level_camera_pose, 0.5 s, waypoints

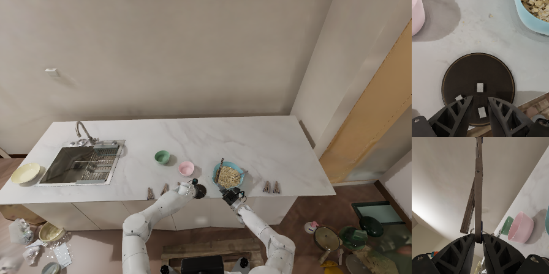R 56 1114 664, -66 -24 72, 14 89 42, 7. L -79 1206 653, 20 86 47, 93 -1 -38, 16. Camera 1250, -1 72 69, 100 2 0
R514779416434476572514589542007 L480801413520586547593499462016

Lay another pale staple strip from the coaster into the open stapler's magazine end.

R514779416434476572514589543000 L481809416520586547592499462015
